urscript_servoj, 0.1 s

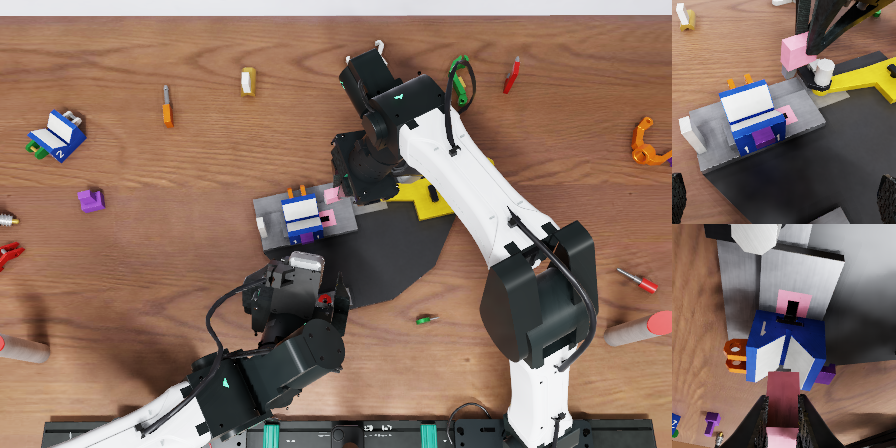R joints 29 121 107 -68 -22 99, 360 13 131, -6 38 -92, -94 -34 -8, 15. L joints -62 58 28 -13 -41 -33, 225 65 151, 84 -17 -51, -20 -98 1, 92. Camera 41 24 908, 32 0 -95, 0 -100 0
servoj([0.4979, 2.1120, 1.8720, -1.1887, -0.3780, 1.7246]) # right
rq_move(216) # right
servoj([-1.0816, 1.0118, 0.4844, -0.2238, -0.7236, -0.5777]) # left
rq_move(7) # left

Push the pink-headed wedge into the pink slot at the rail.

servoj([0.4819, 2.1370, 1.8174, -1.1430, -0.3863, 1.8119]) # right
rq_move(255) # right
servoj([-1.0888, 1.0026, 0.4575, -0.2070, -0.7327, -0.5729]) # left
rq_move(5) # left
